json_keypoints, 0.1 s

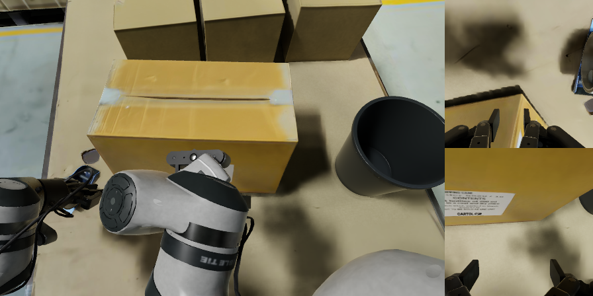R 284 -36 226, 16 -41 -90, -24 -90 36, 89. L 381 301 131, 27 -42 -87, 58 79 -20, 35. Camera 138 -9 864, 40 -5 -91, -13 -99 0
{"right": {"points": [264.5, 12.6, 334.0, 297.3, 12.5, 206.4, 270.9, -85.2, 246.0]}, "left": {"points": [348.9, 351.7, 235.3, 396.8, 323.3, 125.5, 364.9, 279.7, 136.7]}}

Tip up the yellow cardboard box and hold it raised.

{"right": {"points": [254.3, 28.8, 294.3, 305.7, 29.3, 173.0, 275.4, -68.9, 208.5]}, "left": {"points": [320.6, 334.3, 213.0, 369.0, 282.6, 115.6, 357.2, 267.0, 120.1]}}
